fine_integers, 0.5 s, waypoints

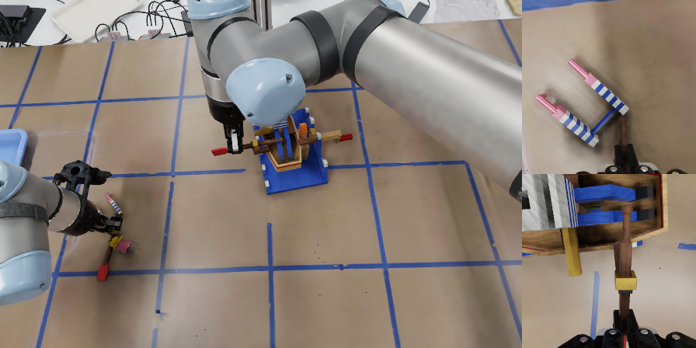R 536 58 151, -11 6 -99, -99 -10 10, 8. L 408 359 17, 4 -6 -100, -13 -99 5, 7. Camera 226 -16 698, 41 4 -91, -2 -100 -5
53642,5792,15077,23020,-20827,-1829,796,40790,35931,1712,30776,-1925,645,740

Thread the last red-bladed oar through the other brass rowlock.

53799,5645,16370,23034,-20801,-1805,1910,40784,35922,3026,30788,-1908,640,12
